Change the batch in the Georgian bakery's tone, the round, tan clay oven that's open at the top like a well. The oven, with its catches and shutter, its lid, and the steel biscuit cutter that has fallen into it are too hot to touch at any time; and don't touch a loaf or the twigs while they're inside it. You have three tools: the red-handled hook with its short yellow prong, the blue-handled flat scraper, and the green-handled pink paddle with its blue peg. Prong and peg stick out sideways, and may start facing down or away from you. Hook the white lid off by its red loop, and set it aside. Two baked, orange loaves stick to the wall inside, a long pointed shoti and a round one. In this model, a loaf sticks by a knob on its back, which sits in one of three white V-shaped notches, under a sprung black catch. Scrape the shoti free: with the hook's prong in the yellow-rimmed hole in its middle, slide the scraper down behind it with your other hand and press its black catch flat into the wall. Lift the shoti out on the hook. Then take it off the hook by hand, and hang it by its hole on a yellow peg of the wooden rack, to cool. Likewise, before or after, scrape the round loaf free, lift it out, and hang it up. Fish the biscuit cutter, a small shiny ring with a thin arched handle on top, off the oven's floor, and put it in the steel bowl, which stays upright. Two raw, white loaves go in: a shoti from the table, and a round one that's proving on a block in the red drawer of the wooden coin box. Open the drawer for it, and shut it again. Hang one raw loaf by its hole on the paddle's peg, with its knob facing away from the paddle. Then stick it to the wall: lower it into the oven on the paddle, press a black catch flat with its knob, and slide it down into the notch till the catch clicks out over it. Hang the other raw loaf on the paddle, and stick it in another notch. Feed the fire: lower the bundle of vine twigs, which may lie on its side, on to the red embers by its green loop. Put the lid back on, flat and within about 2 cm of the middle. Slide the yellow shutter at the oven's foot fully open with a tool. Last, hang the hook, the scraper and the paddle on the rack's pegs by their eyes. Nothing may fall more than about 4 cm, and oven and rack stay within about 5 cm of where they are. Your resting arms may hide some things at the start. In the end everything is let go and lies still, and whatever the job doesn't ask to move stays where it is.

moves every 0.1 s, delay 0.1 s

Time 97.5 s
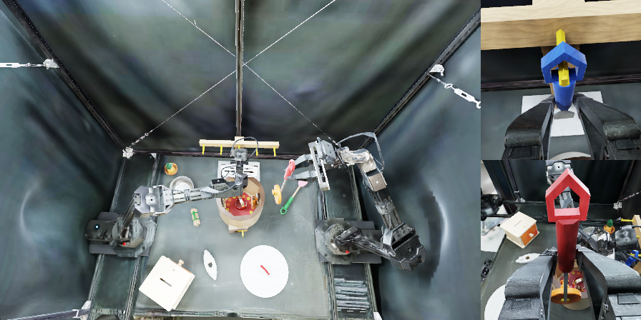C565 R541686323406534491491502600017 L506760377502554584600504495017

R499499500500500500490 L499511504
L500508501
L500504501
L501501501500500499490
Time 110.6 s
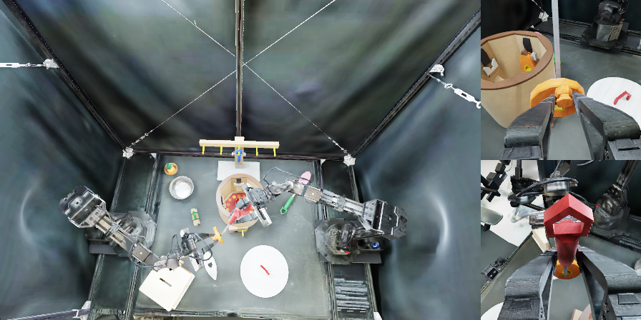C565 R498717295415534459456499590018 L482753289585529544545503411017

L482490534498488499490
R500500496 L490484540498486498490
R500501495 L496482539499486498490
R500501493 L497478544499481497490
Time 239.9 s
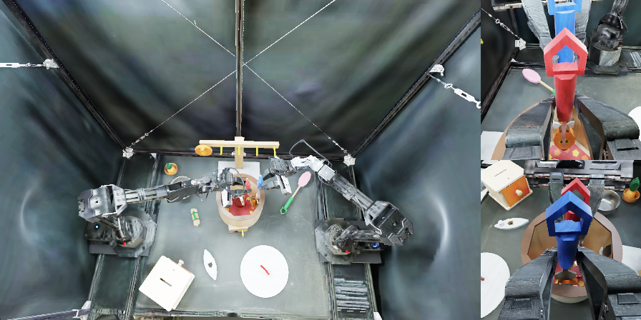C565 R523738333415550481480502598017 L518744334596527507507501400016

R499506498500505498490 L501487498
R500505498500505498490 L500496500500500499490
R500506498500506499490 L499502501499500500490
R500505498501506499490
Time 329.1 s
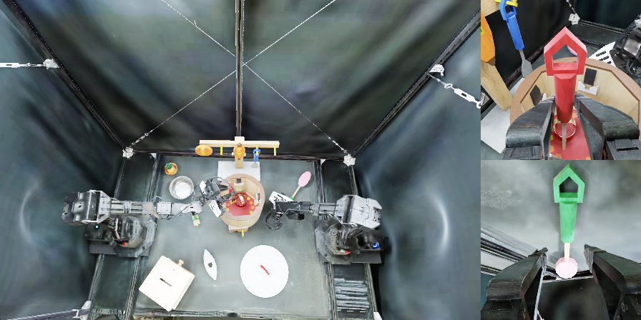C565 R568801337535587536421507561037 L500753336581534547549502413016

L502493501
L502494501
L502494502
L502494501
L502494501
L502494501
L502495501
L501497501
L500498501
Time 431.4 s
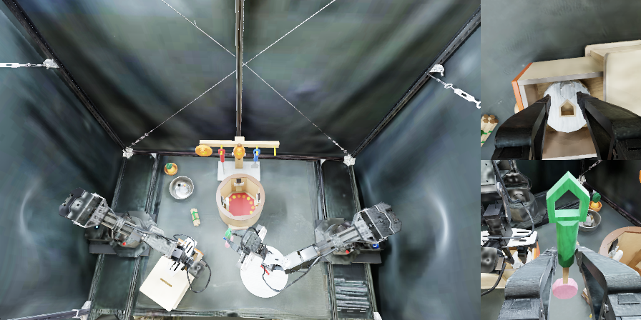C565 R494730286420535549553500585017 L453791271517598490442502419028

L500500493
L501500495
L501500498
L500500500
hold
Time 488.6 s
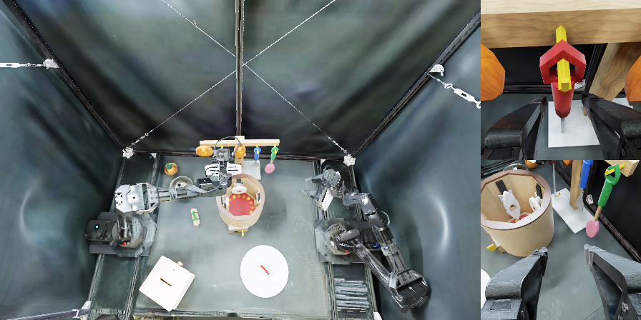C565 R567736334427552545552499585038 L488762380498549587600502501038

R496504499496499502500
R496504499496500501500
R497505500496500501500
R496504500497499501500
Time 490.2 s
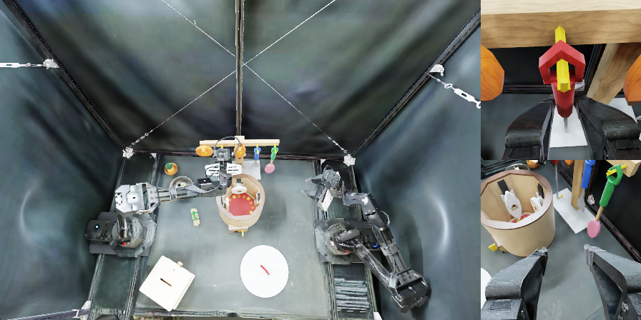C565 R567736333427551545551499586038 L488762380498549587600502501017

R496504500497500501500 L500494501
R496504499497499502500 L501487501500500499490
R495503499497499502500 L500486501
R496504499496499502500 L500488501
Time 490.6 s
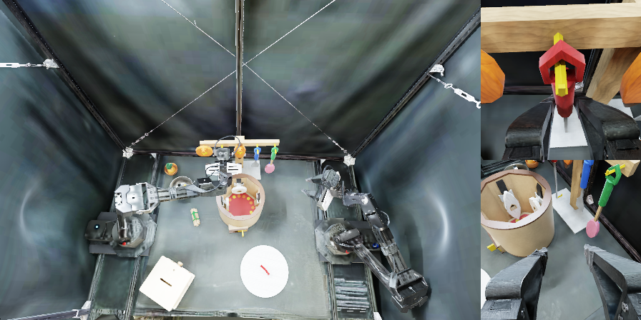C565 R567736333427551545552498586038 L489760380499549587600501501017

R496504499496499501500 L499494501
R496504499496499501500 L498497501
R496504500497500501500 L498501501500499501490
R496504500497500501500 L497504502500499502490
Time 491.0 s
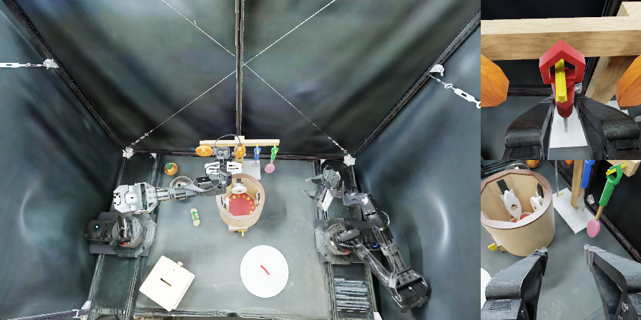C565 R568736333427552545552499585038 L489758380499549587600501501017

R496503500497499502500 L497505502
R495503499497499502500 L497505502
R495503499496499502500 L498505502
R496504499496499501500 L498505501
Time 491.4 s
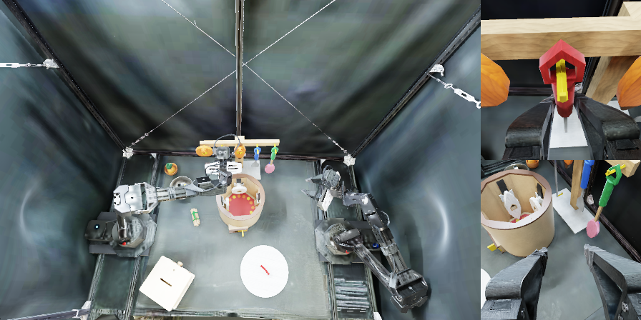C565 R567736334427551545552498586038 L489758380499549587600501501017

R496504499496500501500 L498505501
R496504500496500502500 L498505502
R496503500497499502500 L498505502
R495503499497499502500 L498505502
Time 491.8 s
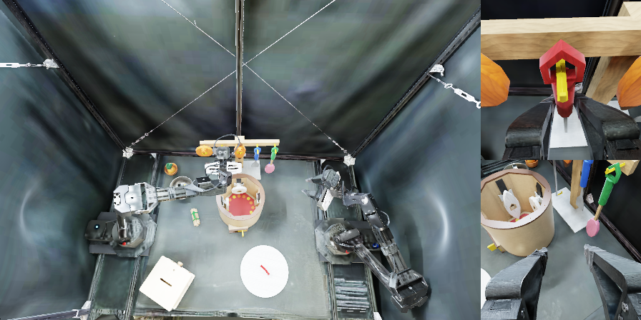C565 R567736333427552545552499586038 L489758380499549587600501501017

R496503500497499501500 L498505502
R496503500497499501500 L498505502
R496504500497499501500 L498505501
R496504500496500502500 L498505501
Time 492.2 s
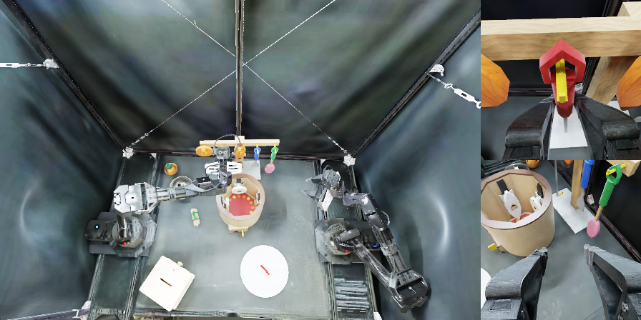C565 R567736333427552545552499586038 L489759380498549587600501501017

R496504500496500502500 L498504501
R496503500497499502500 L498503501
R496503500497499502500 L498503501
R496504500497500501500 L499503500
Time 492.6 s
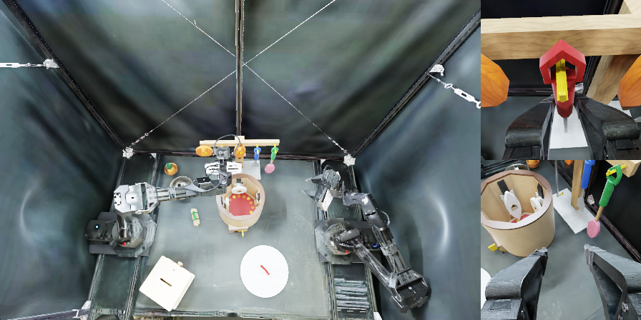C565 R567736333427551545551499586038 L489759380498549587600502501017

R496504500496500501500 L499502500
R496504499496499501500 L499502500
R495503499496499502500 L499502500
R495503499497499502500 L499502500
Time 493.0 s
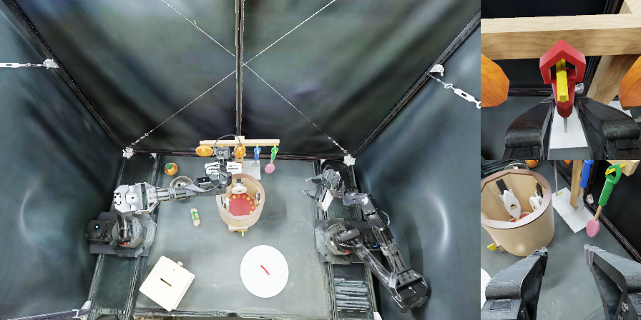C565 R567736333427552545552499586038 L489759380498549587600502501017

R496504500497499502500 L499502500
R496503500497500502500 L499502500
R496504500497500501500
R496504500497500501500
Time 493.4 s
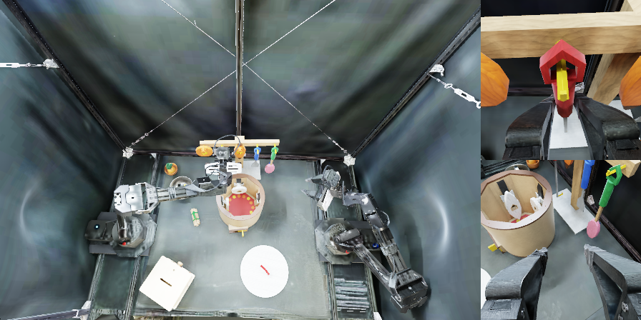C565 R568736334427551545552499585038 L488759380498549587600502501017

R495504499497499501500
R495503499496499502500
R495503499496499502500
R496503499496499502500 L499500496
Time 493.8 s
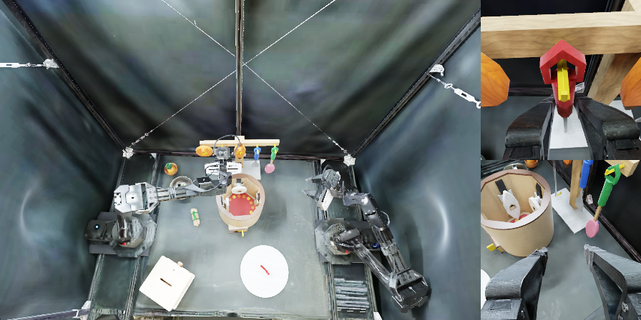C565 R567736333427552545552499585038 L488760380498549587600502501017

R496503499497499502500 L498500493
R496503500497499501500 L499499489
R496504500497500501500 L501498487
R496504500496500501500 L503495485
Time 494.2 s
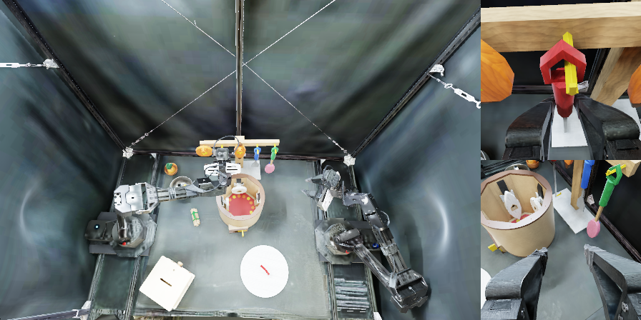C565 R568736334427552545552498585038 L487761379496549587600504503017

R496503499496499502500 L503494484
R495503499497499502500 L503494485
R495503499497499502500 L503494485
R496503500497499501500 L503492484
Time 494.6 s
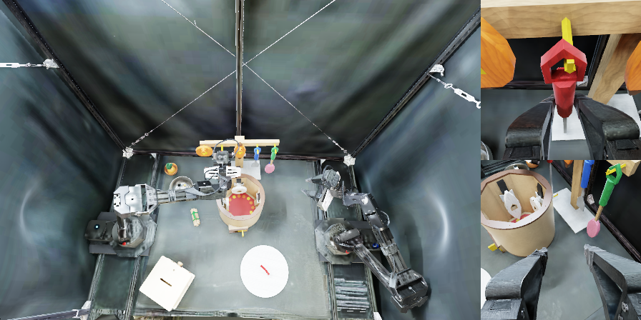C565 R567736334427551545552499585038 L487761376496549587600504503017

R496504499497499501500 L504492481
R495504499496499501500 L505492482
R496503499497499501500 L505491482
R496504499496499502500 L506491482
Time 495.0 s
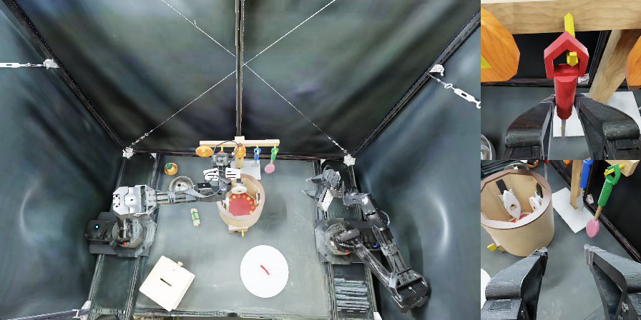C565 R568736334427552545552499585038 L486761374495549587600504504017

R495503500497499502500 L506490481
R495503500497499502500 L507489482500502498490
R496504500497500501500 L507489485501502498490
R496504500497500501500 L506490488501502497490
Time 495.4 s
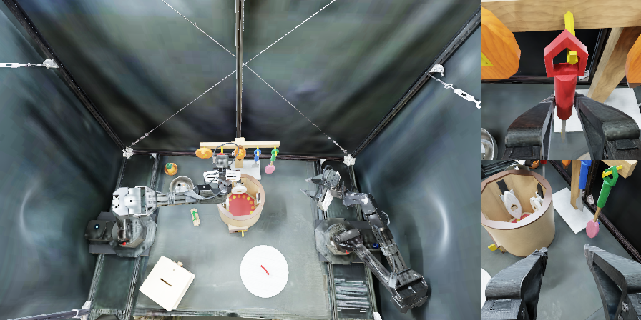C565 R567736334427552545552499585038 L486761371494549587600505504017

R496503499496499502500 L507490490501502497490
R495503499497499502500 L508489492501503497490
R496503499497499502500 L507490492501502497490
R496503500497499501500 L507490491501502497490
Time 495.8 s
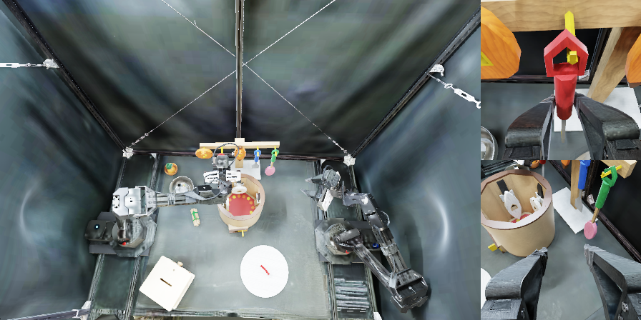C565 R567736333427551545552499585038 L486761371494549587600505504017

R496504499496499501500 L507490491501503497490
R496504500496500501500 L507490491501503497490
R496503500497500501500 L507490491501502497490
R496503500497499502500 L507491491500502498490
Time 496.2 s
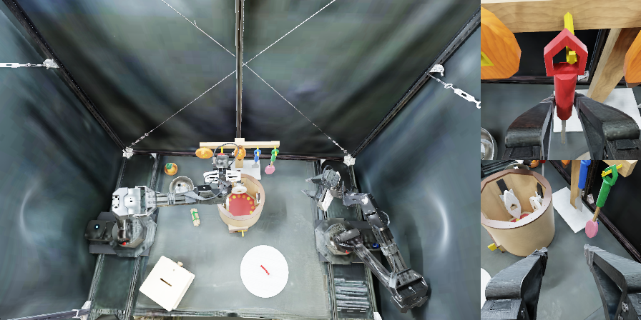C565 R568736334428552545552499585038 L486761371494549587600504504017

R495503499497499502500 L506492491500502498490
R495503499497499502500 L506492491500502498490
R496503500497499501500 L507492491501502498490
R496504499496499501500 L507492491501502498490
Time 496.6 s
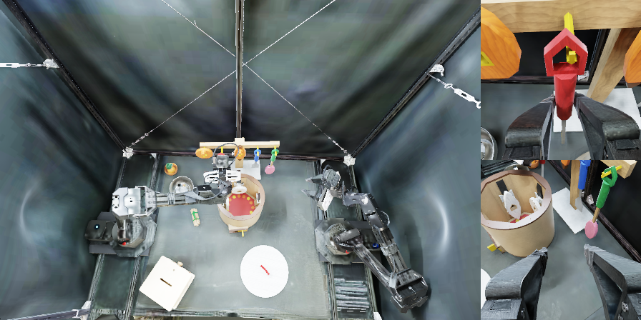C565 R567736333427551545552499586038 L486760371494549587600504504017

R496503499496499502500 L506491491500502498490
R496504500497499502500 L507492491500502498490
R496503500497500502500 L507492491500502497490
R496504500497500501500 L507492491500502497490
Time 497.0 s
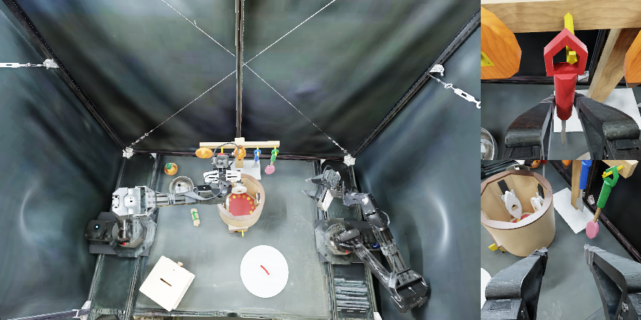C565 R567736333427551545552499586038 L486760371494549587600505504017

R496504499496500501500 L507492491500502498490
R495504499496499501500 L507492491500502498490
R495503499497499502500 L506492491500502497490
R495503499497499502500 L506493492500502498490
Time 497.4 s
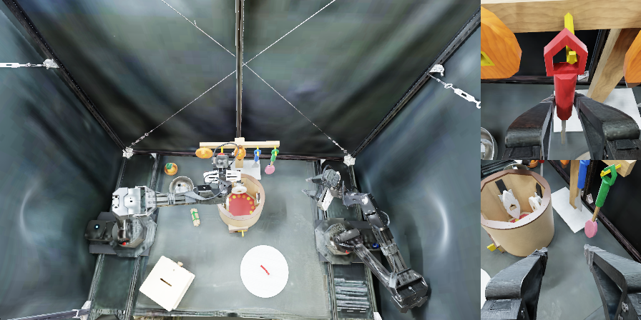C565 R568736334427552545552499585038 L486760371494549587600504504017

R495503499497499502500 L507492491500502498490
R496503499497499501500 L506493492500502498490
R496503499497499501500 L507492491501502497490
R495503499497499501500 L509488493501503497490
R495503499497499502500 L511484495501503495490
R495503499497499502500 L509490499500502497490
R495503499497499502500 L506497504500501499490
R495503499497499501500 L503500507
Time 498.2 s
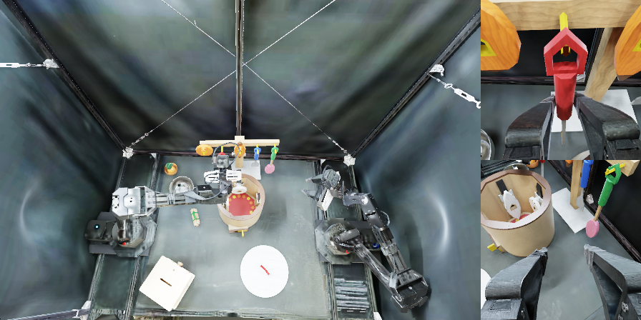C565 R567736333427552545552499585038 L488759371496549587600503503017

R496503499497499502500 L502501509
R496504499497499502500 L501498510501500500490
R496503499497499502500 L501496510
R496504499496499501500 L502496509501500501490
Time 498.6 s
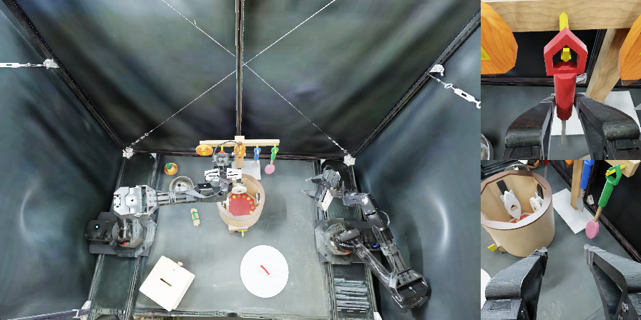C565 R567736333427551545552499586038 L487761374495549587600504504017

R496504499496499501500 L502497509
R496504500497500501500 L500503506500500501490
R496504500497500501500 L498507504
R496503500497500502500 L499506502
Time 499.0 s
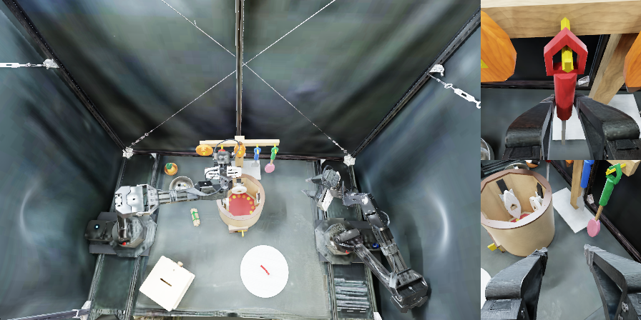C565 R567736334427552545552499585038 L487762376494549587600505504017

R496503499497499502500 L499504501
R496503499497499502500 L500500500
R496504499497499501500 L501497499
R496504499496499501500 L501498499499499499514
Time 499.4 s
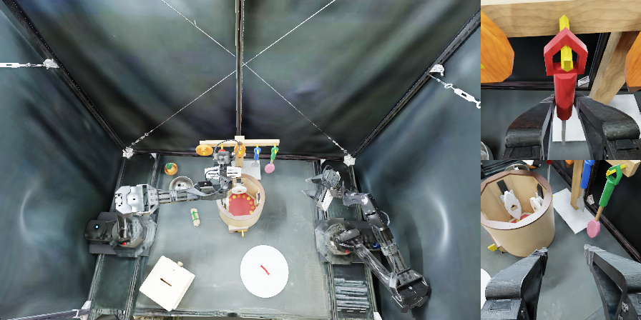C565 R567736333427551545552499586038 L487762376494548587600505503017

R496504499497499501500 L501498499500499499514
R496503500497499502500 L501498499500499499512
R496503500497499502500 L502498499
R496504500496500501500 L502497499
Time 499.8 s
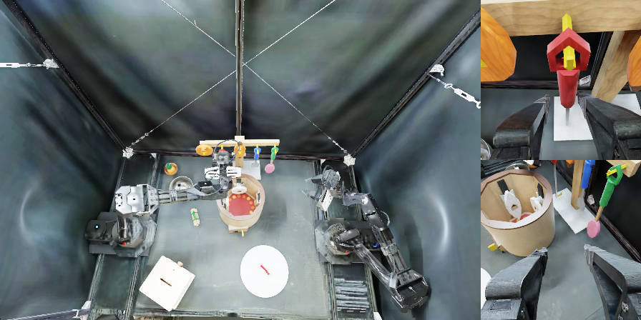C565 R567736333427551545551499586038 L486762376493549587600506504029

R496504500496500501500 L503497499
R496504500497500501500 L503497499
R495503499497499502500 L503494501500501497500
R495503499497499502500 L502492504499502496500
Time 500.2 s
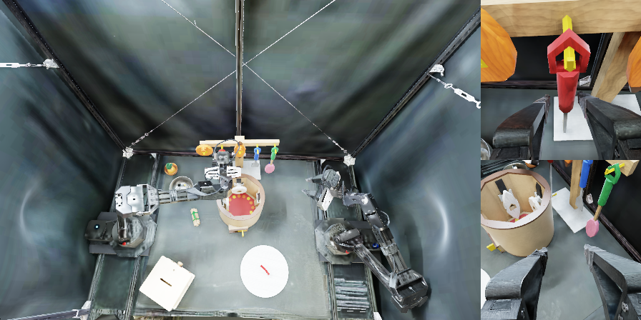C565 R568736334427552545552498585038 L487762376494549587600505504029

R496503499497499502500 L502493505498502496500
R496504499496499502500 L500492506498501496500
R496504499496499501500 L502491506499502496500
R496504500497500501500 L505488506499502495500
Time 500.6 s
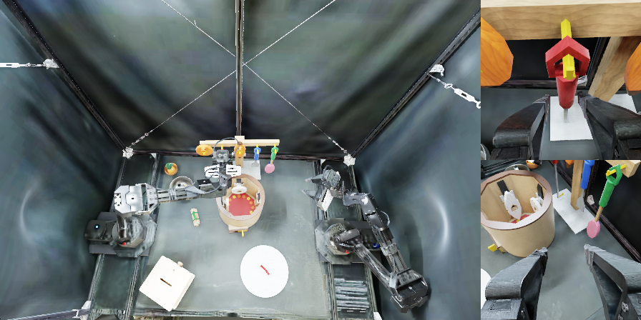C565 R567736333427551545552499586038 L487762378497551586600502503029

R496504500497499501500 L505489504500502496500
R496503499497499502500 L503492503
R496503499496499502500 L500495501500501500500
R496503499496500502500 L499498500
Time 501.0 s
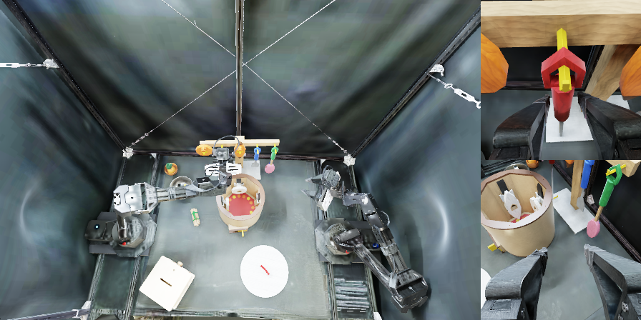C565 R567736333427551545552499586038 L489761379499552585600500501029

R496504500497500501500 L499501500500500501500
R496503500497499501500
R495503499497499501500
R495503499497499502500
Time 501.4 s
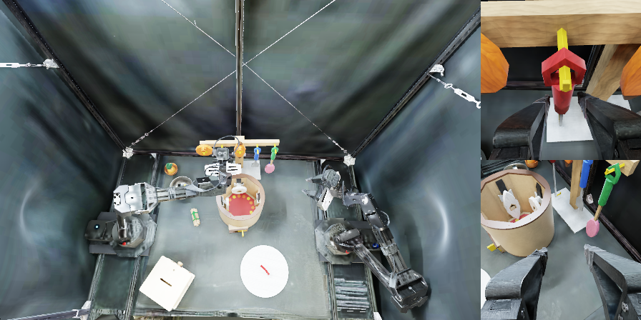C565 R568736333427552545552499585038 L488761379498552585600501502029

R495503499497499502500
R495503499497499502500
R495503499497499502500
R496504499497499501500
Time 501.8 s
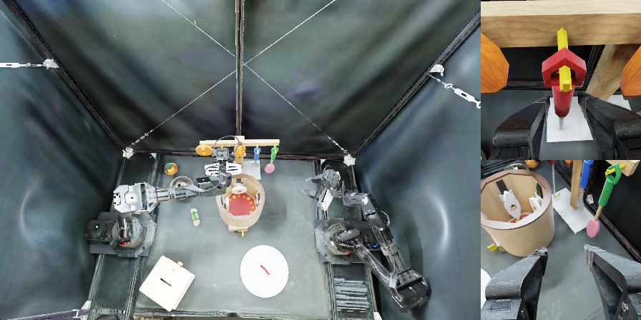C565 R567736334427552545552499585038 L488761379498552585600501502029

R496503499497499501500
R496504499497499501500
R496503499497499501500
R496503499497499502500
R496503499497499502500
R495503499497499502500
R496504499496499501500
R496504499497499501500
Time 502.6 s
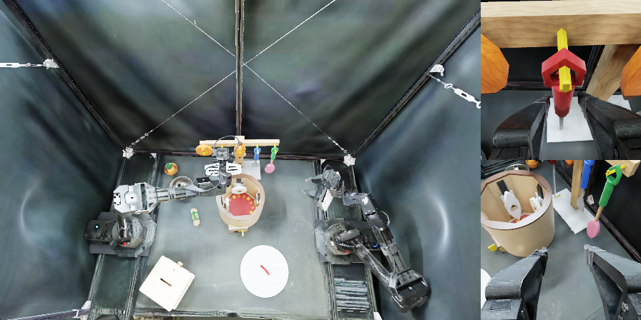C565 R567736333427552545552499586038 L488761379498552586600501501029

R496504500497499501500
R496503500497499501500
R496503500497500502500
R496504500496500502500 L500500500500500500470
R496503499497499501500 L500501500500500500470
R496504499497499501500 L500500500500500500483
R496503499497499501500 L500501500500500500484
